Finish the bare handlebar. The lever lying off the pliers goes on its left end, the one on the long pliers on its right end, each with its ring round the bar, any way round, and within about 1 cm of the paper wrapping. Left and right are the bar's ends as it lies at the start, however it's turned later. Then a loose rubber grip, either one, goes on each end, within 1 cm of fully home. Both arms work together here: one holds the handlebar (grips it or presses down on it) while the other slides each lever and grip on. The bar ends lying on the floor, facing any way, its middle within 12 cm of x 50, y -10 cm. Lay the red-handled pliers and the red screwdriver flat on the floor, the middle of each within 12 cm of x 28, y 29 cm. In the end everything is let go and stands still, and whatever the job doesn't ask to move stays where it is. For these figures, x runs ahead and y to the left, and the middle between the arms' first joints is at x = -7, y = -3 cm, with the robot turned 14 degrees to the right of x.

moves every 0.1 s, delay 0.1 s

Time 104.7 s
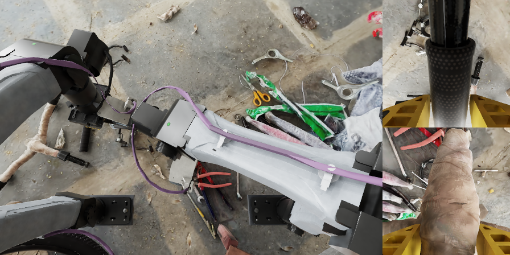C575 R501633272512599505403510524044 L440627292483599499484496401031

R503500500 L520506497499495495500
R503500500 L518507498498496495500
R503500499 L518507498498497495500
R503500499 L520507498498497495500
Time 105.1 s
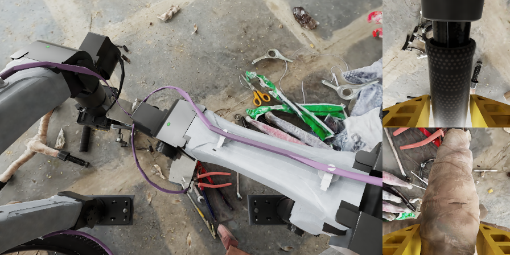C575 R501633272512599505403510523043 L443627291483598499485497401031

R503500499 L520507498498497495500
R503500499 L520508499498497495500
R502500499 L520508499498497495500
L520508499498497494500
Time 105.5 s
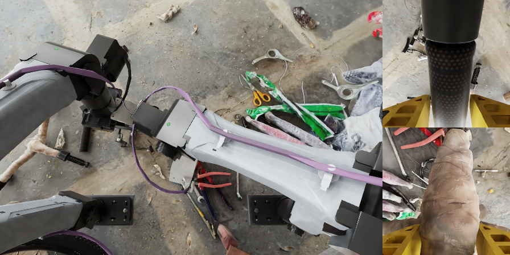C575 R502633272513599505403511523043 L445627290482598500486497401032

L518507500498498494500
L516507500498498494500
R498501501 L516507501498498494500
R498501501 L516507501498498494500
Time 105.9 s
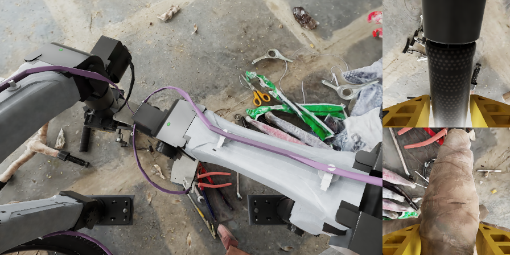C575 R503633272514599505403512523043 L446627290482598500486497401032

R497500501 L515507501498498494500
R496500501 L514506501498498493500
R495499502 L513504502499498493500
R494499502 L512502502500498493500
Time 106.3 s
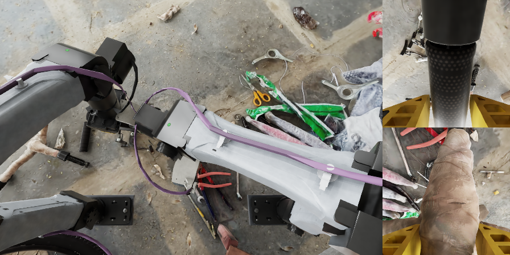C575 R504633271516599504404514523043 L447629290482598497486495401031

R494499503 L511501502500498494500
R494499503 L509500503501499495500
R494499503 L509500503501499495500
R494499503 L509500503501499495524
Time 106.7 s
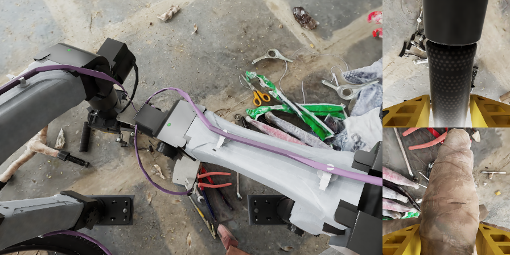C575 R504633271516599504404514523043 L448629289483599496488494401036

R494499503 L509500503501499495524
R494499502 L505500505502501497513
R501498498 L496499508503501501500
R506498496498500497490 L493499508503501503500
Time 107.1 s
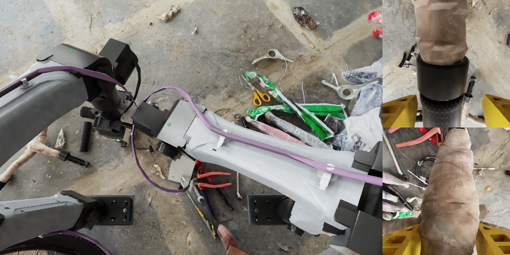C575 R500634273510599507403508523043 L452629289490599495488494401055

R507498495498500497490 L493498506502501503500
R506498495498500497490 L493498505502501503500
R505498496498500497490 L493498504502501503500
R504498497 L494498504502501503500
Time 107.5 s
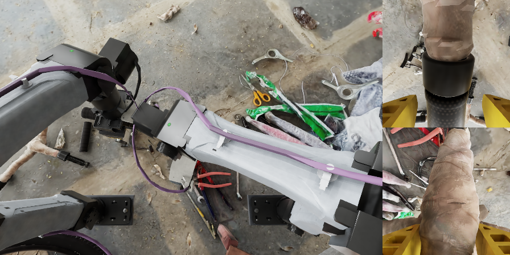C575 R502634273512599506403510523043 L452630289490599496488495401055

R501498498 L496498503501502502500
R502499513500506501490 L493484503
R504499528500512503490 L489470504
R505500539501516504490 L486462502
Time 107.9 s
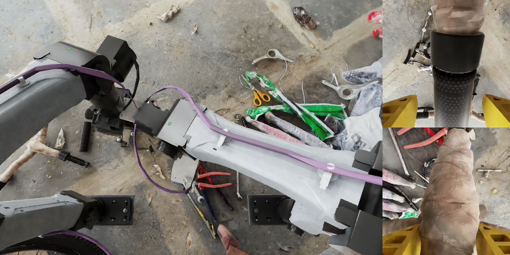C575 R503633274512599504404511527043 L450626293489599500488498401055

R506502546501518504490 L483470496498497502500
R507507547501520503490 L477482485494493503500
R510512547500523501490 L473492474489490504500
R516514553502528500490 L469504471488486504500
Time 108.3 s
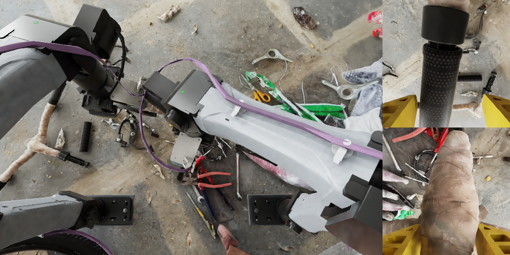C575 R502631284505600501405504532043 L448618301493599510491509401055

R521512560503533499490 L466513472488482505500
R522511560504534499490 L467518471488480505500
R518508561505534501490 L468525473489478504500
R507508554505526503490 L476526485494477502500
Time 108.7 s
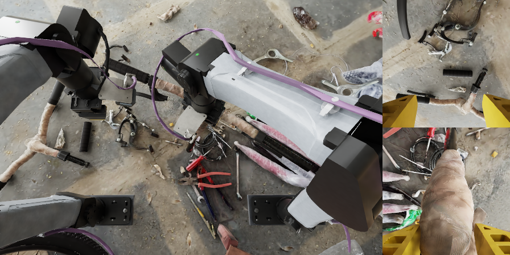C575 R511632301506600501421504561043 L439622298489599502507503400055

R498510540502518503490 L481523493497479501500
R496512538500517504490 L480528500500477501500
R499513539499520505490 L479532505502474500500
R501514540499524506490 L475536506502471500500
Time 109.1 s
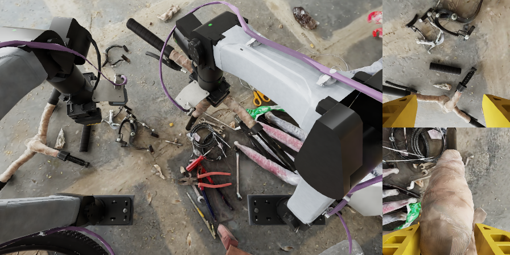C575 R512632313504600502434501575043 L431628298488599499527502404055

R503514542500527506490 L474537509503470500500
R501514537501528506490 L475537510504470500500
R497513531501527506490 L476537509505470500500
R493514524501527507490 L477538506505470500500
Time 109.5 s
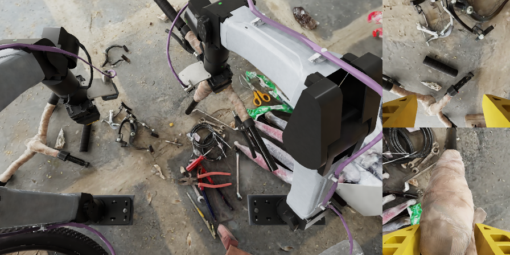C575 R516634324502600503457498590043 L422638302488599498553505415055

R491514521501527507490 L479539504505469500500
R490514519501528508490 L481541502505469500500
R490514521501529508490 L482542500505469500500
R490513521502529508490 L481542498505469500500
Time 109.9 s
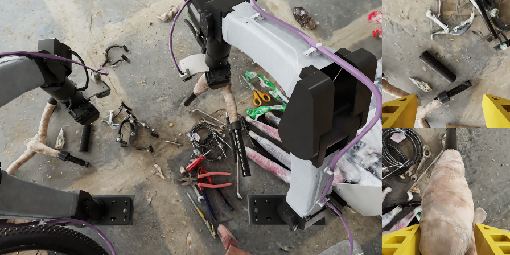C575 R516635327500600502486498599043 L414651303488599498577508437055

R490512522503529508490 L480541497505469501500
R490511520503529507490 L478539496506468501500
R488511521504529507490 L476537494506468501500
R487510520504529507490 L475535493506469501493
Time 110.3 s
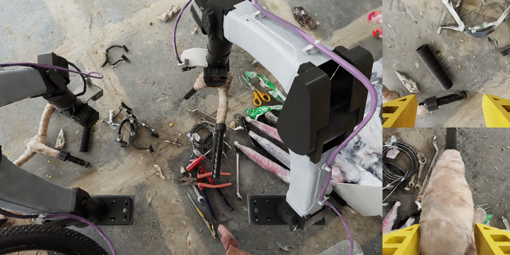C575 R516636329500600503511498599043 L407661302488599498590510458055

R488510519504527507490 L477531494505472500493
R488510518504522506490 L483525495504477500500
R489510518504518506490 L487521495504481500500
R488510518504515506490 L491518494503483500500
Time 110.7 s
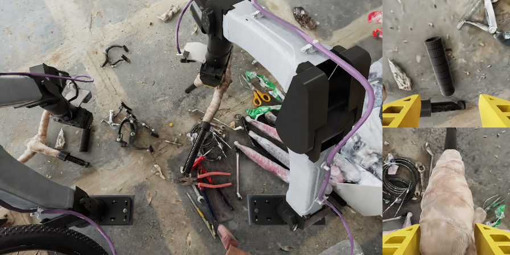C575 R516636330499600503535497594043 L398669301487599500598513482048

R488510517504513506490 L493517492502485500500
R488509517504511506490 L495516491501487499500
R489509517504509506490 L497515491501489499500
R489509517504508505490 L498514491501489499500
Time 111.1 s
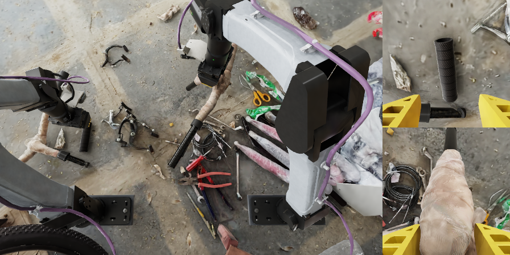C575 R515636330499600503544498590043 L395671301487599501599513492048

R489509517504506505490 L500513491500491499500
R489509517504512506490 L503511491500493498500
R489510517504519506490 L504509491499495498500
R489510517504524506490 L505507491499496498500
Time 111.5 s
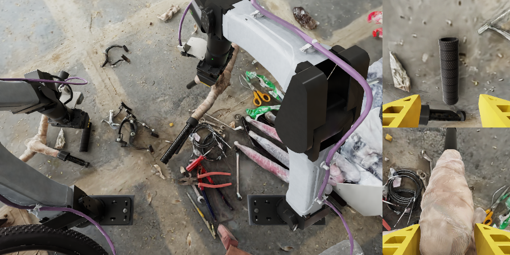C575 R515636330499600504553498585043 L394673301486599501599514496048

R489510517504527506490 L506507491499496498500
R489510517504529506490 L506507491499496498500
R489511518504529506490 L506507491499496498500
R489511518504530505490 L505506492499497498500
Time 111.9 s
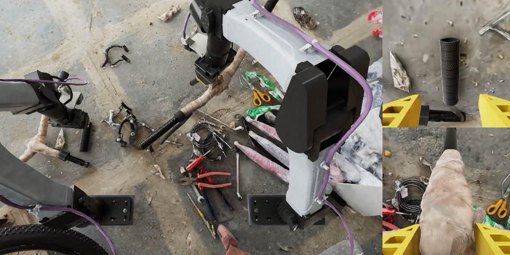C575 R515636330499600504574498567043 L394673300486599501599514498048

R489511518505530505490 L504504495
R489510518505530505490 L502502498
R489510518505529505490
R490510517505521504490
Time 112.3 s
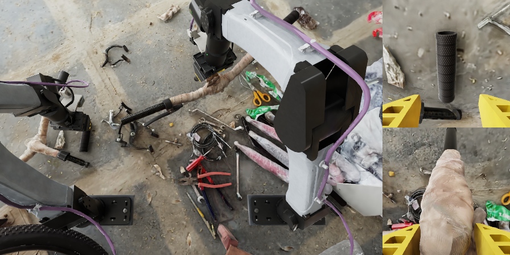C575 R514637331498600506590500543043 L395674298487599500599513500048

R491510516505513503490
R491510516505506502490
R492510516505502502490
R492510516505501502490
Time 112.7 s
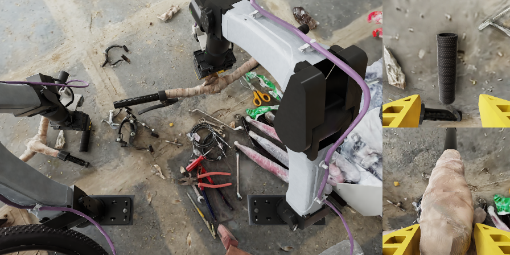C575 R514637332498600506594500533043 L394674299487599500599513500048

R492510516505500502490
R493509514504500501490
R494504512504500501490
R496499508503500501490
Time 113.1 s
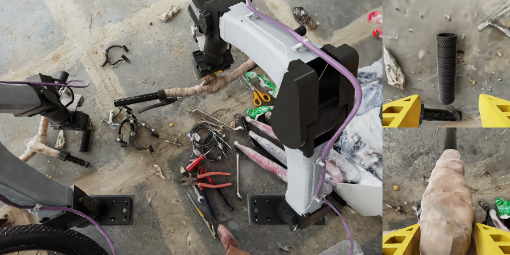C575 R513640334497600507595500532043 L395674299487599500599513500048

R498496505
R500496502
R500498500
hold
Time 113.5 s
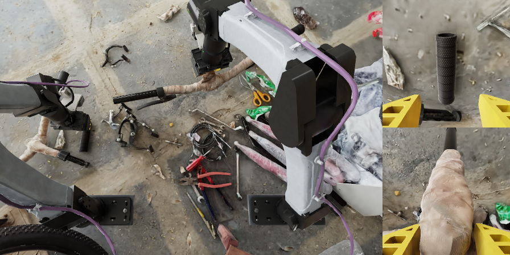C575 R512639335497600509595500532043 L395675299487599500599513500048

hold
L496514500
L492529502
L490532503
L489530507
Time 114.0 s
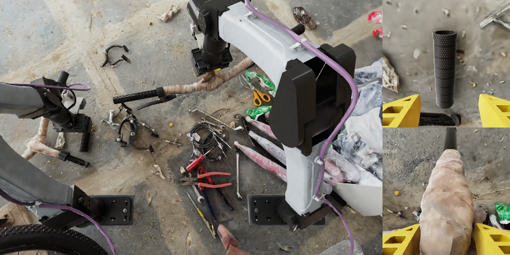C575 R512639336497600509595500532043 L394684295490599495599510501048

L487522515505503503500
L487517518506503504500
L488514518505503504500
L489511518505503503500
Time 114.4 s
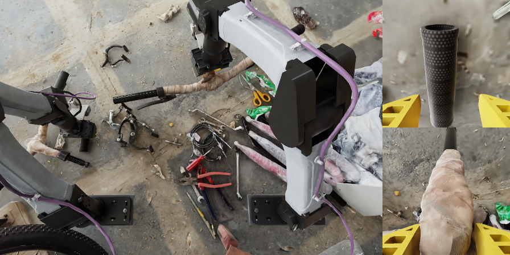C575 R512639336497600509595500532043 L394691295490599496599510501048

L489509517505502503500
L490507515504502503500
L491506513504502503500
L491505513504502503500
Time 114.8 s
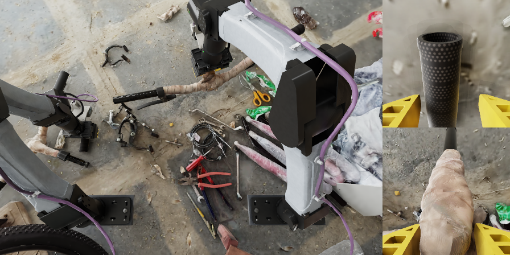C575 R512639336497600509595500532043 L393695295489599496599511501048

L492505512504502503500
L492506511503502502500
L492504511503502502500
L492501511503502502500
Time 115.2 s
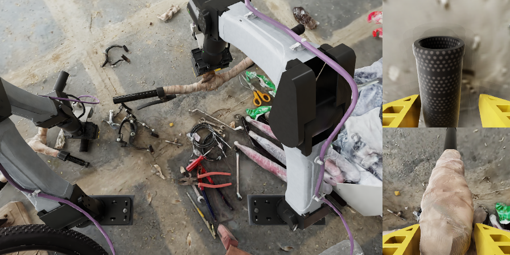C575 R512639336497600509595500532043 L393697295489599497599511501048

L492498512503502502500
L493498512503502502500
L493497512503502502500
L493497512503502502500
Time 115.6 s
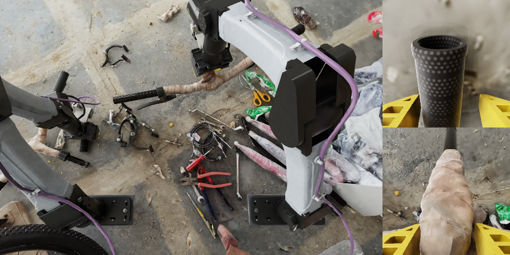C575 R512639336497600509595500532043 L392697295489599497599511501048

L494498510502502502500
L496499506
L498499502
L500500500
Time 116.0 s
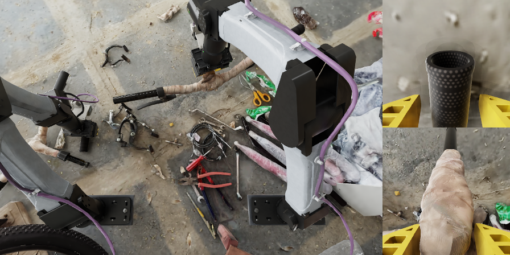C575 R512639336497600509595500532043 L391697298487599500599513499048

hold
hold
L500500499500500500460
L500500499500500500460
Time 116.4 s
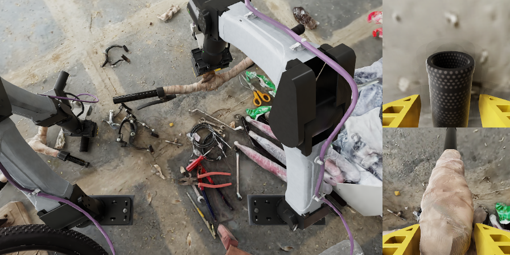C575 R512639336497600509595500532043 L391697298487599500599513499032

L503482499500500500470
L505464499500500500470
L512447498499503500470
L517433497499505500490
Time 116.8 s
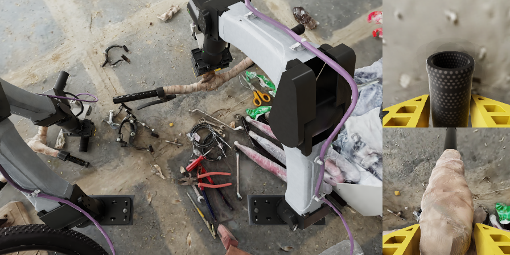C575 R512639336497600509595500532043 L391692298487599500599513499031

L527429495498511499490
L537432487495516497490
L544436479492519496490
L546437476491520496490
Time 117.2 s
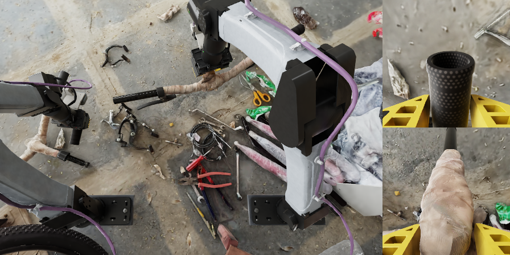C575 R512639336497600509595500532043 L400667301486599505598515483031

L547438475491521496490
L547438474491521495490
L547438474491521495490
L546436477491521495490
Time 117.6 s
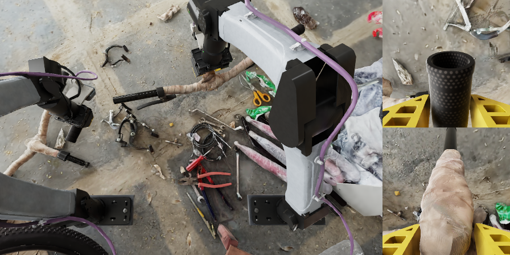C575 R512639336497600509595500532043 L413650298488599503592512461031

L546438482493520495490
L547443483494519496490
L539462483494512496490
L529478483494506497490
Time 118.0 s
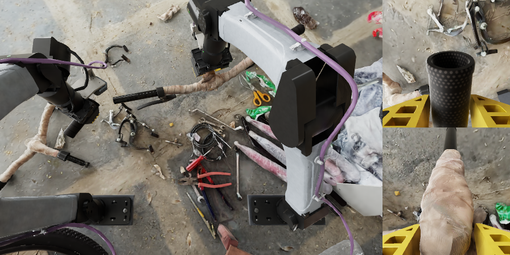C575 R512639336497600509595500532043 L426636298491600502582509444031

L519488486495501497490
L514490490497498498490
L514490494499497498490
L515491496500497498490
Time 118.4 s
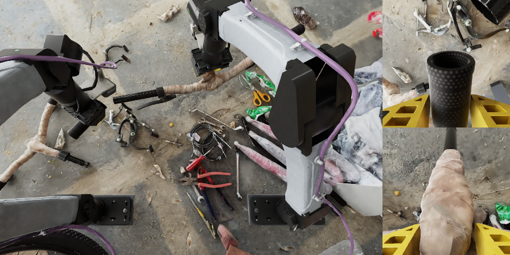C575 R512639335497600509595500532043 L429635296491600499581507442031

L514492496500497498490
L513493497500497498490
L510493497500497498490
L508493497500497498490
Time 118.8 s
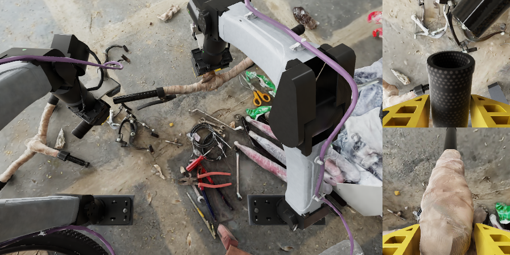C575 R513640335497600509595500532043 L431635296491600500581507442031

L506493496499497498490
L506493496499497498490
L506493496499497498490
L506493495499498498490
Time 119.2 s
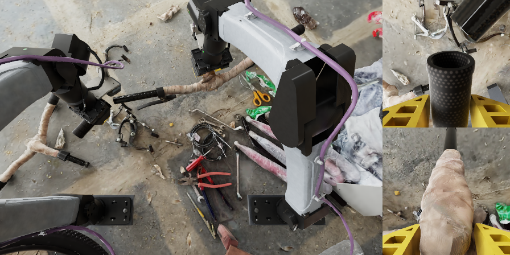C575 R513640335497600509595500532043 L432635297491600500582507443031

L505494496
L503495496
L501496498
L500497499
